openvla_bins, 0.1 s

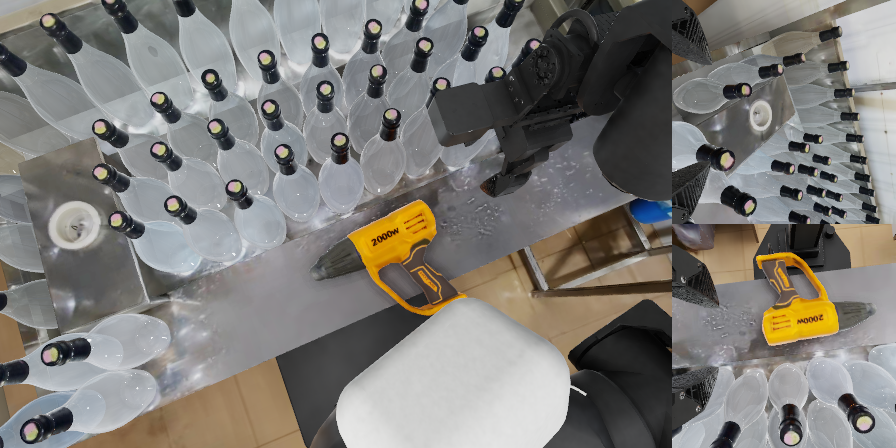R 199 -85 613, -9 23 97, -28 -94 19, 60. L -498 212 488, 12 -68 72, 99 14 -3, 92. Camera 845, 0 -20 -98

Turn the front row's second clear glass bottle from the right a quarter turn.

131 107 134 127 132 139 165 128 128 128 128 128 128 255
